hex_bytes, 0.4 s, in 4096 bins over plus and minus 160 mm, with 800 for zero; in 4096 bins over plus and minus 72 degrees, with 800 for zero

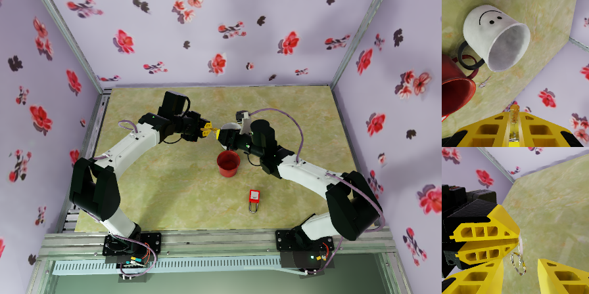R 1 744 494, -76 29 57, 60 65 46, 27. L -49 753 520, 69 64 33, 29 -67 68, 6. Camera 947, 0 86 51, 100 0 0

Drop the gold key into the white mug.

7FF80688F7FD8027FCB627EF8097EF7F77F7803FFF
